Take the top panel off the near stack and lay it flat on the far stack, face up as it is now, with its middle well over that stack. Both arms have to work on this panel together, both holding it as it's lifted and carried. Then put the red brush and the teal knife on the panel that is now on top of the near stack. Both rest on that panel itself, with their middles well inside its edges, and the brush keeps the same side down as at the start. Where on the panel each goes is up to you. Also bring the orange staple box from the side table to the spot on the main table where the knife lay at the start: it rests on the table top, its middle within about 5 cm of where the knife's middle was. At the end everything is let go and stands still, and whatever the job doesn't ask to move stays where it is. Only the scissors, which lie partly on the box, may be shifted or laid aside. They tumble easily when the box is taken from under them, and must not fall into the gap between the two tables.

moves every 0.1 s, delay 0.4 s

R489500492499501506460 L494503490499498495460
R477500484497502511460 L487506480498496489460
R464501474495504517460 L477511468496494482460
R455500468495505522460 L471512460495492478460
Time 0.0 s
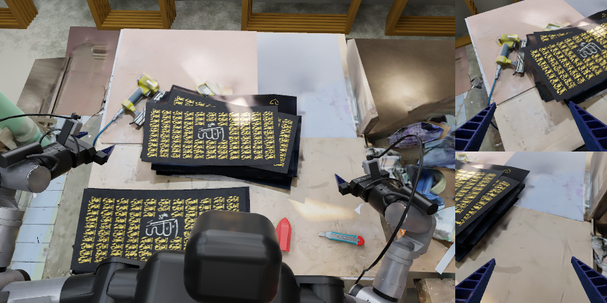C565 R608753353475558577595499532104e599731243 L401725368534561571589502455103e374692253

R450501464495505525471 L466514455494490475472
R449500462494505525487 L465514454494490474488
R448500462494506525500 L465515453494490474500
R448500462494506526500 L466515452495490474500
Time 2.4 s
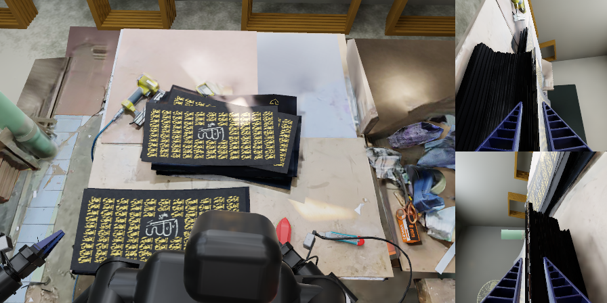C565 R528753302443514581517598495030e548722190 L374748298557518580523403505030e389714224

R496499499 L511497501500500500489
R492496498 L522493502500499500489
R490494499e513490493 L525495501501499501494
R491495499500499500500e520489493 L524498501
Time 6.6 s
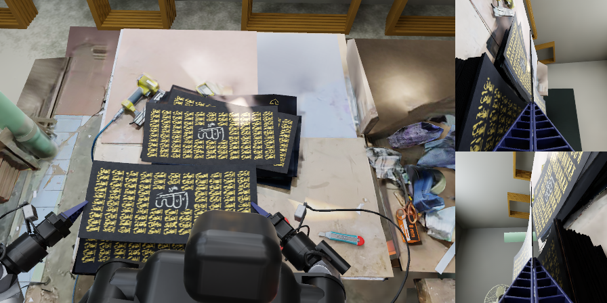C565 R524742327442519579517598489003e580729208 L398735326556521580521403511003e391711218

R523508561495501499498 L524509562496501500497
R522509562495500499498 L523511562496501500497
R520514561496500499497 L521515562496501500497
R518518560496500500497 L519519562497501500498
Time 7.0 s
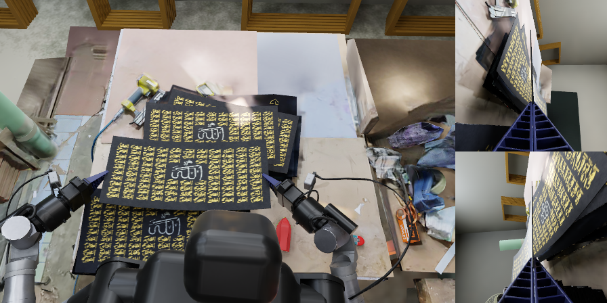C565 R534744351443524578518597483003e588737234 L408738352557527578521404518003e383712236

R514524553496500500497 L515524556
R511526548 L511525551498500500498
R506527538e479494539 L507524540
R504523531 L504520533
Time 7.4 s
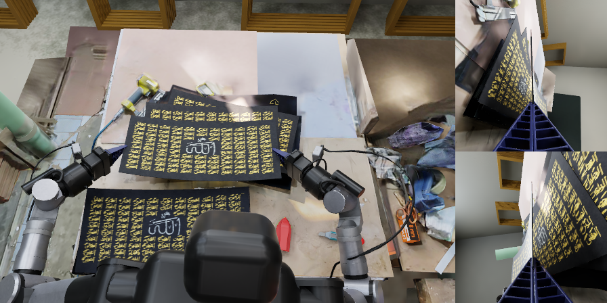C565 R544750376443529577520596478003e590736258 L418745377558531575521405523003e382714260

R502517521 L502516522
R501513514 L501511516
R499508507499500501514 L501506508500500500517
R499505502499500501509 L501501503500500500517
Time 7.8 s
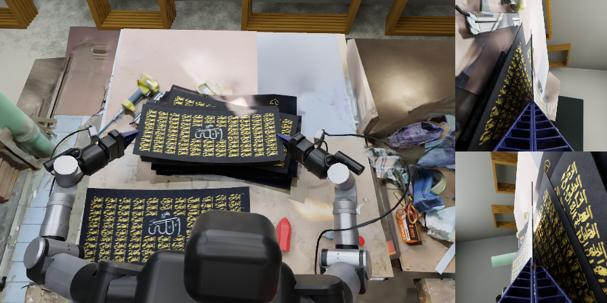C565 R549759393443530577520595477004e585733275 L423755394558532575521405524003e390718278

R498503499499500501518 L501502499500500500531
R498501500500500501511 L501502499500500500520
R498502500500500501519 L501502499500500501529
R498502500500500501513 L501501500500500501520
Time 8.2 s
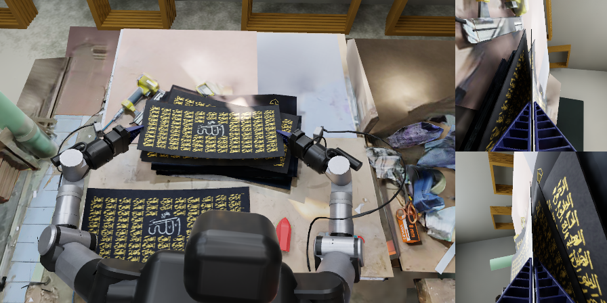C565 R550764397444531576520595476013e582731281 L424757398558532575520405524017e394720285

R498499501500500501507 L500502499499500501510
R498498501 L499502499
R498497501
R498497500 L499502499
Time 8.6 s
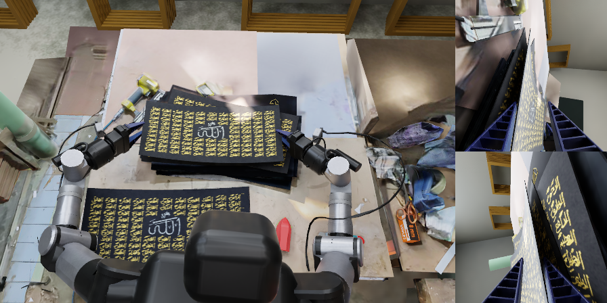C565 R549765396444532576520595475035e582731281 L424757398558531575520405524055e394720285

R498497500 L499502499
R498497500
R498498500
R498499500
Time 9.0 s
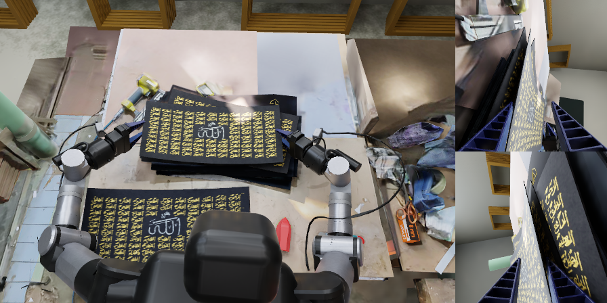C565 R550766397444532576520595475036e581731282 L425757398558532575520405525055e394720284

hold
hold
hold
R508496491 L490495491
